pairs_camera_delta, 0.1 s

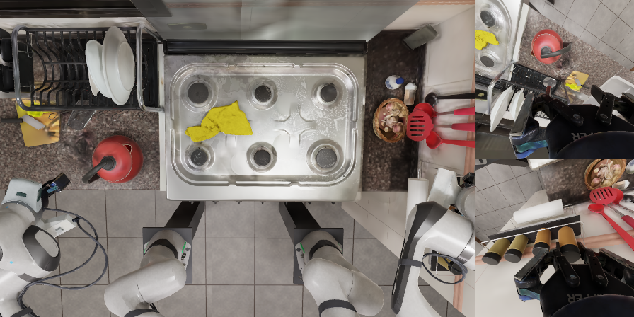R 636 105 998, 36 -1 93, 25 -96 -11, 43. L -541 70 1015, -11 -33 94, -88 46 6, 87. Camera 1372, 0 11 -99

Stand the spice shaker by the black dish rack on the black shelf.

R: position x=+6 y=-6 z=+13 rotation rx=+0.0 ry=+1.1 rz=+0.4 grip=-40 | L: position x=+0 y=+0 z=+0 grip=+1
